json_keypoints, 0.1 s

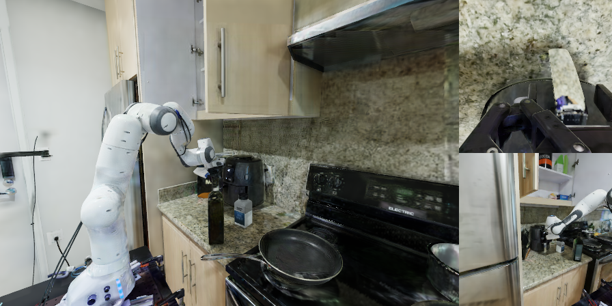R 612 220 138, 27 -1 -96, 6 100 1, 64. Camera -43 -740 544, 61 78 -14, 79 -62 0
{"arm": {"points": [579.8, 221.2, 253.9, 610.0, 178.2, 138.2, 614.8, 261.9, 138.7]}}

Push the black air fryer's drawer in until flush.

{"arm": {"points": [584.5, 222.0, 251.2, 614.2, 198.7, 135.3, 617.4, 241.4, 135.4]}}
